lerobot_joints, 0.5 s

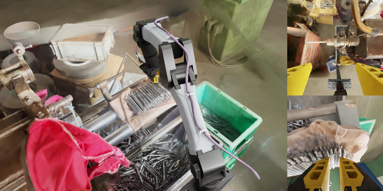R joints -19 146 135 -87 14 -10, 422 -495 39, -20 -19 -96, -11 -97 22, 17. L joints 13 78 97 -83 7 11, 280 353 296, 46 -1 -89, 0 -100 1, 93. Camera -102 4 706, 53 -43 -73, -63 -78 -1
{"right_j1.pos": -18.7, "right_j2.pos": 146.3, "right_j3.pos": 135.4, "right_j4.pos": -86.7, "right_j5.pos": 14.2, "right_j6.pos": -10.2, "right_grip.pos": 18, "left_j1.pos": 12.9, "left_j2.pos": 77.9, "left_j3.pos": 97.3, "left_j4.pos": -82.7, "left_j5.pos": 6.9, "left_j6.pos": 11.3, "left_grip.pos": 100}

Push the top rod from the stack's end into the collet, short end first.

{"right_j1.pos": -19.4, "right_j2.pos": 146.3, "right_j3.pos": 131.9, "right_j4.pos": -83.0, "right_j5.pos": 15.8, "right_j6.pos": -10.4, "right_grip.pos": 18, "left_j1.pos": 12.9, "left_j2.pos": 77.9, "left_j3.pos": 97.3, "left_j4.pos": -82.7, "left_j5.pos": 6.9, "left_j6.pos": 11.3, "left_grip.pos": 100}
